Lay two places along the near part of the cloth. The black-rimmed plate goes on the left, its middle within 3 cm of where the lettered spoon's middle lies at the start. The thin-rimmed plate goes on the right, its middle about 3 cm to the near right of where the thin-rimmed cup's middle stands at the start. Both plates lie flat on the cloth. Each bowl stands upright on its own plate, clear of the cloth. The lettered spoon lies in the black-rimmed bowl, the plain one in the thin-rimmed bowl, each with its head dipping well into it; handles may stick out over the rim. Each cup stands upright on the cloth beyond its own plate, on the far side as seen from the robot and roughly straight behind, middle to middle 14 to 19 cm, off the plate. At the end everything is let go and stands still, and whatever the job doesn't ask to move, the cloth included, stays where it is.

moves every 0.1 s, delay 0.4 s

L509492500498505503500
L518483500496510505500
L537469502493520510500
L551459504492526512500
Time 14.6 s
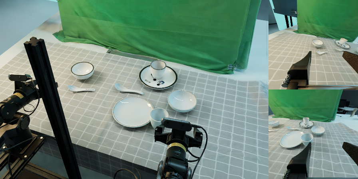C542 R540675396521534592598497479099 L411672449537523590592483466100

L566459507491531514500
L574464508492532515500
L580473506493532514500
L582480503495531514500
L584490497496530513500
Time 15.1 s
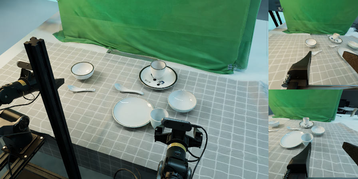C542 R540675396521534592598497479099 L422663450552536577584490447100

L585498493496529512500
L583507487497527511500
L582512482497527510500
L579519475497526510500
L577522471498525509500
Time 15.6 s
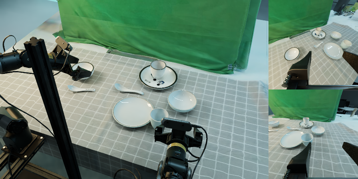C542 R540675396521534592598497479099 L454654452570555545555499416100

L572527465498524509500
L569531461498523508500
L562533458498522507500
L556534456498521506500
L543528462499517505500
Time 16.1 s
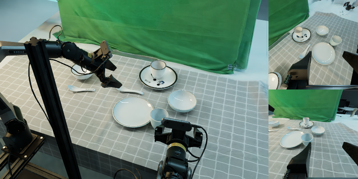C542 R540675396521534592598497479099 L487663444571569516521502402100

L532522469499513504500
L518511481499507502500
L510503489499504500500
L505498494
L504497496
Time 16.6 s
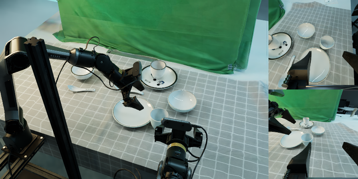C542 R540675396521534592598497479099 L509677429565576496492501400100

L504497496
L504497496
L503498497
L501499497
hold
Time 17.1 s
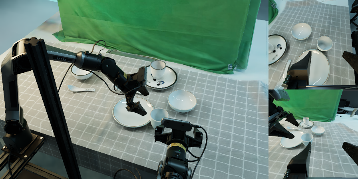C542 R540675396521534592598497479099 L512680427563577493488501401100

hold
hold
hold
L504509498
L509517496
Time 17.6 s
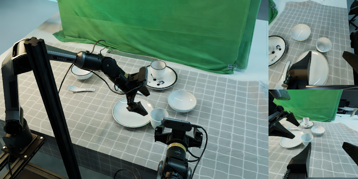C542 R540675396521534592598497479099 L512679426564577492488500401100

L516527495
L520532495500500500500
L523530497
L525527498
L526525500
L527525500
L519516501
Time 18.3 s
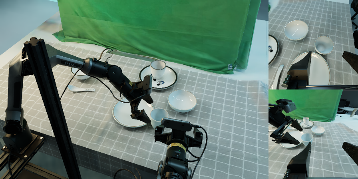C542 R540675396521534592598497479099 L517689423562578490486498401100

L511507502
L505499502
L503496503
L503496503
L502497503
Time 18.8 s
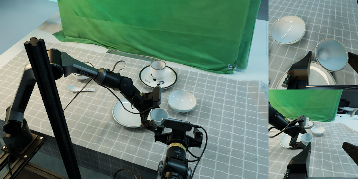C542 R540675396521534592598497479099 L525700421562578490486498401100

L502497502501500499460
L501498502501500499460
L501499501501500499465
L500499501501500500479
L500499500500500500479
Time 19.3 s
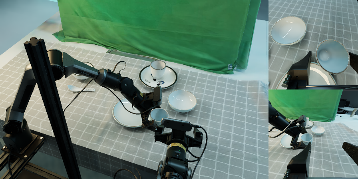C542 R540675396521534592598497479099 L526700422562577490486499401093

L499500500500500500480
L499490500
L499481500
L499471499
L500464499
L500472499
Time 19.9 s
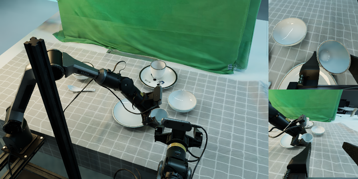C542 R540675396521534592598497479099 L526699422563577491486500401071

L499484499500500500481
L499493499500500500482
L499496499499500500482
L499496499
L499496499
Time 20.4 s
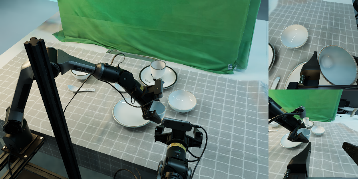C542 R540675396521534592598497479099 L526691422563577491486500401069

L500496499
L500496500
L500498500
hold
hold
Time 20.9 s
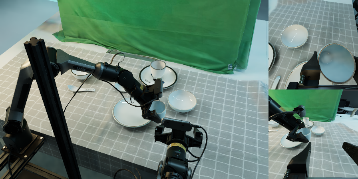C542 R540675396521534592598497479099 L526690422563577491486500401069

hold
hold
L493498508500496500490
L485496515500492500490
R499503500495500502494 L470494527500486501490
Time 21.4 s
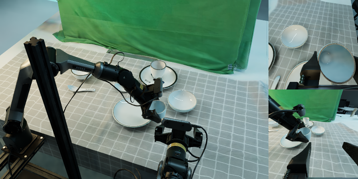C542 R540675396521534592598497479099 L526690422563577491486499401069

R497505500490500504494 L460495538501481501490
R493509501480499509485 L450494547501477501490
R490511502474498513487 L446493551501474500490
R486511506470497517479 L443491552500473500490
R483511509468497520485 L443491552500473500490
R481509514469496523478 L443491552500473500490
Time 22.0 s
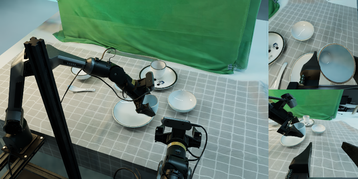C542 R539677396519541589598498480092 L517686429563577499500499400069

R479507517471496525485 L442491551500473500490
R479506523474495528477 L442491551501473500490
R479505528477494530484 L441491550501474501490
R482505535480495533481 L443493547500475501490
R484505541483495535489 L445495543499477502490
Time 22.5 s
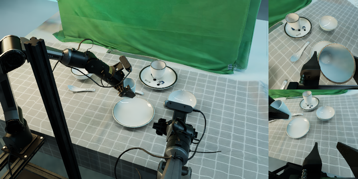C542 R533681399501577564597515481059 L494680449559577523537499407069

R489506546487497536494 L455498534499481502490
R493507549491499537500 L463500527499485502490
R498506542495500531500 L477503515500491502490
R501505535498501525500 L487505507500496502490
R500502521500501516500 L493507502
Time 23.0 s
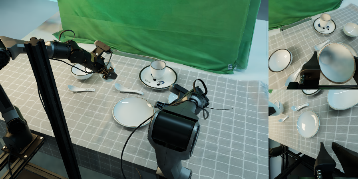C542 R527685413462585537584548476030 L473673469549576543567499426069

R499500510501500509500 L495507500
R498498503501499504500 L496507500
R498497501501499502500 L496506500
R498497501 L497505501
R498498501 L498503501
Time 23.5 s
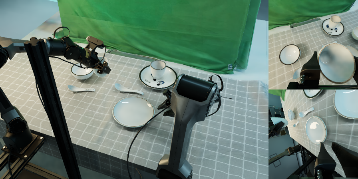C542 R527689427436570532563572469030 L466672474544576548574499433069

R499498501 L499502501
hold
hold
hold
hold
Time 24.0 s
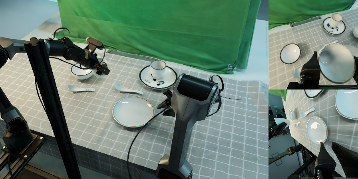C542 R527688427434568532561573470030 L465673474543577548574500433069

R496510502
R492520504
R486534506500501500500
R482544506
R478544509
R475540511
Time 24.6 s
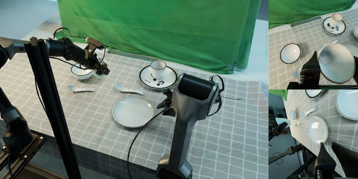C542 R526689428433567532560574471030 L465673474543577548574500433069

R482525508
R491514503
R497507499
R499505497
R499505496
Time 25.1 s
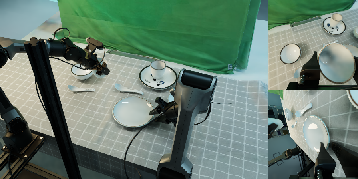C542 R518703432432566532559575471030 L465674474543577548574500433069

R499505496
R500504497499500500471
R500502498499500500471
R500501499500500500484
R499500499500500500493
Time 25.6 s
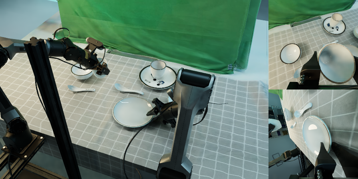C542 R517705433433567533560575471030 L465674474543577548574500433069

R500500499500500500493
R500500499500500500493
R500491499
R500481499
R500472499
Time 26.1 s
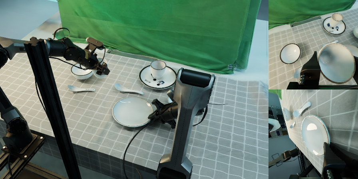C542 R517706432433567533560574470008 L465674474543577548574500433069

R499465500
R498471502
R497479503
R497486503502498502494
R497488503502498502494
R497488504502498502494
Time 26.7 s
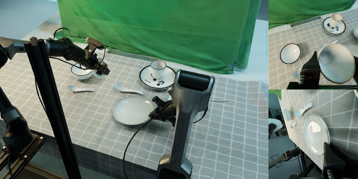C542 R517701431435569532561572468008 L465674474543577548574500433069

R497488504502499502494
R497490503
R498494502
R499497501
hold
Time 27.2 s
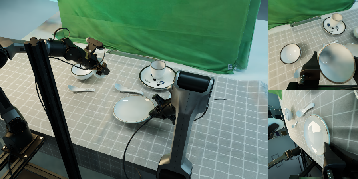C542 R517698431434569532561573468008 L465674474543577548574500433069

hold
hold
hold
R507499491501505501494
R513498481501510501494
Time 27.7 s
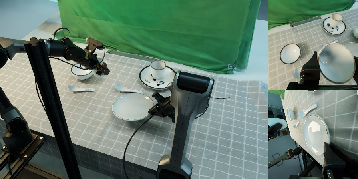C542 R517696432434567532560574469008 L465674474543577548574500433069

R524497464501519502494
R532497453501526502494
R538497446501531501494
R540498443502533501494
R534506448501527501494
R527515453501520502494
R515521467501509501494
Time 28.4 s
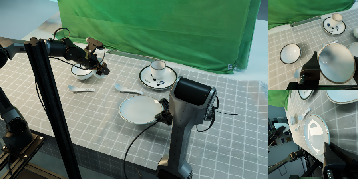C542 R524694420441566547551576458008 L465674474543577548574500433069

R506524480
R498523490
R496523494
R498517496
R497511497
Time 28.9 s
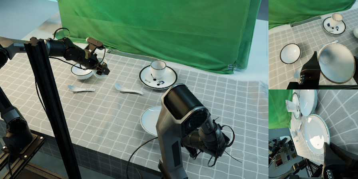C542 R538697402460564565534577446008 L465674474543577548574500433069

R496506497
R495505496498501502494
R495505496498500502494
R495505496498500502494
R496503497
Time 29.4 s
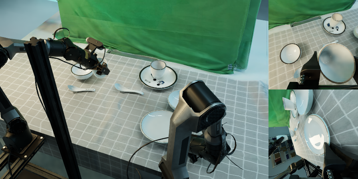C542 R539702401459563566536577448008 L465674474543577548574500433069

R497502498
R499501499
hold
hold
hold
